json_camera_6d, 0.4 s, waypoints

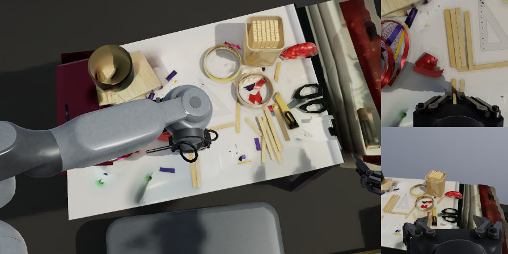R 350 38 898, -27 -56 78, 93 -35 7, 89. L -1 58 1140, 1 28 96, 99 -11 2, 8. Camera 1121, 0 -28 -96
{"right": {"position": [0.350, 0.038, 0.898], "rotation": [-0.231, -0.753, -0.617, 0.935, -0.347, 0.074], "gripper": 0.089}, "left": {"position": [-0.001, 0.058, 1.140], "rotation": [-0.110, -0.955, 0.275, 0.994, -0.108, 0.023], "gripper": 0.008}}

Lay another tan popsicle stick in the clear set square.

{"right": {"position": [0.350, 0.038, 0.898], "rotation": [-0.231, -0.753, -0.617, 0.935, -0.347, 0.074], "gripper": 0.089}, "left": {"position": [0.005, 0.022, 1.124], "rotation": [-0.118, -0.956, 0.269, 0.993, -0.115, 0.027], "gripper": 0.000}}
